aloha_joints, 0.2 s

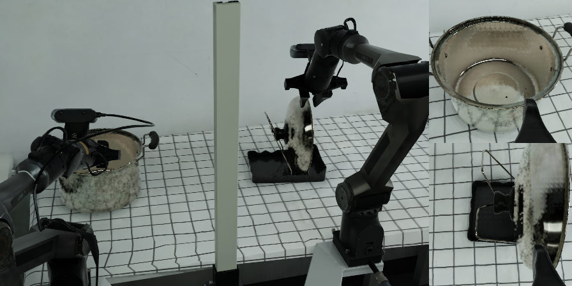R joints 6 66 -56 -5 53 14, 288 -290 240, 51 -3 -86, -12 -99 -4, 25. L joints -26 27 -16 20 22 -24, 206 228 211, 84 -27 -48, -30 -95 1, 39. Camera -843 211 793, 85 -20 -48, -23 -97 0
[-0.449, 0.475, -0.284, 0.347, 0.381, -0.425, 0.39, 0.105, 1.156, -0.974, -0.090, 0.930, 0.249, 0.25]

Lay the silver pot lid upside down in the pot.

[-0.460, 0.448, -0.264, 0.349, 0.334, -0.396, 0.40, 0.085, 1.175, -0.951, -0.121, 0.909, 0.283, 0.24]
